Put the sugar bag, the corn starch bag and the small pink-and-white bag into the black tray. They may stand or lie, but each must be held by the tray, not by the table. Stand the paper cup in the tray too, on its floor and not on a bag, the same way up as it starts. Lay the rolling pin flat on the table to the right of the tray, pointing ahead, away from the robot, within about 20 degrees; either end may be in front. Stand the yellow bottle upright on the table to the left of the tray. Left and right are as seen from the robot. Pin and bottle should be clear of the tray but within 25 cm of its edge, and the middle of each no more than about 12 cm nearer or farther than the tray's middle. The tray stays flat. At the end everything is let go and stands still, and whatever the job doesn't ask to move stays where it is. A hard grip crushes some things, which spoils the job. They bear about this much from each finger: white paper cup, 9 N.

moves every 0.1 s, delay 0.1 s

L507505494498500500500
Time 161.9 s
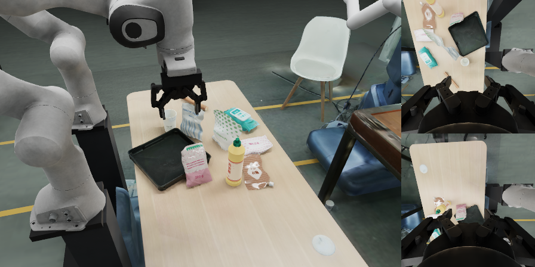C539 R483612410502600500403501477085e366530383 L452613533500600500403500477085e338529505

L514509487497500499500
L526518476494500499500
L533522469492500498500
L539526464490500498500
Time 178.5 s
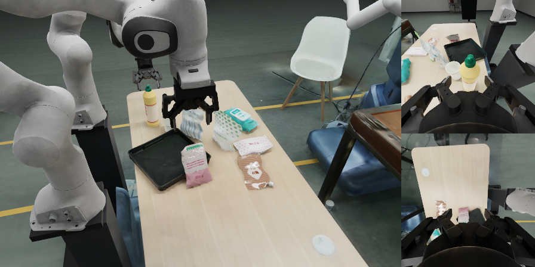C539 R492617402501600500403501477085e375527385 L434677560520566427403501474085e400534545

R529512478 L538516535519488507500
R524510481 L545525528519487508500
R516507487500500501500 L547531529520485509500
R513505489 L547530530519485510500
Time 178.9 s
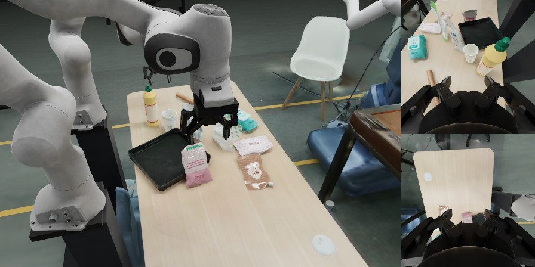C539 R504622393500600500403500478085e388523387 L451684577523586454411500455085e406536542

R507502494 L547529532518486511500
R502500499 L546528530518486512500
L544528530517486512500
L541526529516487512500
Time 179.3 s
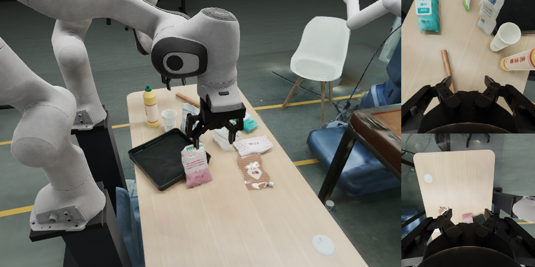C539 R506623392500600500403500477085e392523387 L470696590515597483422500437085e421545540

L533521526512489511500
L528517523510491510500
L519510515506493508500
L514507511504495506500
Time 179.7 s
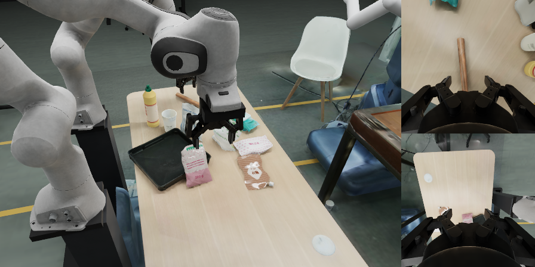C539 R506623392500600500403500477085e392523387 L482704598502600498431500427085e434556535

L506502506502498503500
L500500504
L498499501
hold
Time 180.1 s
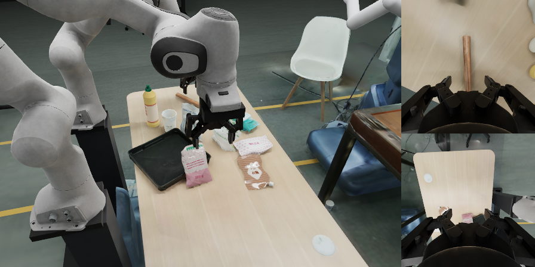C539 R506623392500600500403500477085e392523387 L483705600499600500432500426085e437560534

hold
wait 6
L500512500500500500465
L500523501500500500465
L500537504500500500468
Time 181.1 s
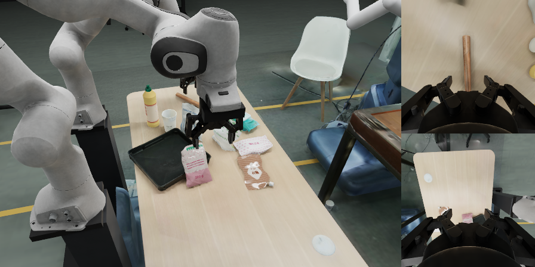C539 R506623392500600500403500477085e392523387 L483708600499600500432499426072e438562535

L502541505500500499477
L503531504500500499487
L502522502
L502508501
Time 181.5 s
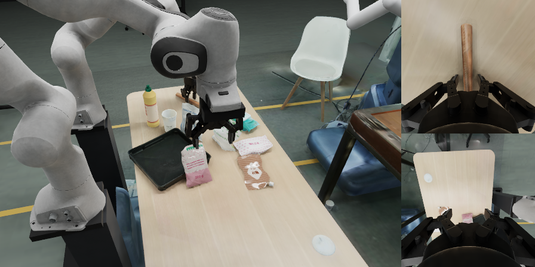C539 R506623392500600500403500477085e391523387 L483720601499600500433500426050e441571539

L502503500
hold
hold
hold
L500500501500500500460
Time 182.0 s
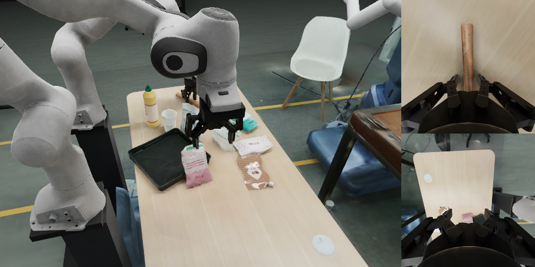C539 R506623392500600500403500477085e391523387 L483722601500600500433500426050e442572540

L500500501500500500460
L500500500500500500460
L500501500500500500462
L500501500500500500472
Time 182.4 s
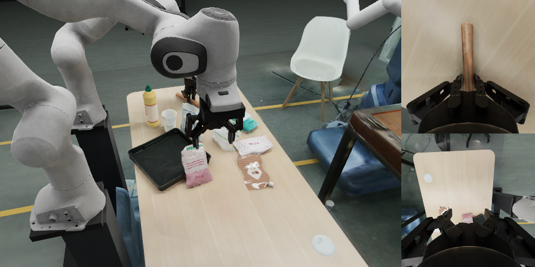C539 R506623392500600500403500477085e391523387 L483722601500600500433500426024e442572540

L500501500500500500476
L500501500500500500476
L500489500500500500476
L500477500
L500454500
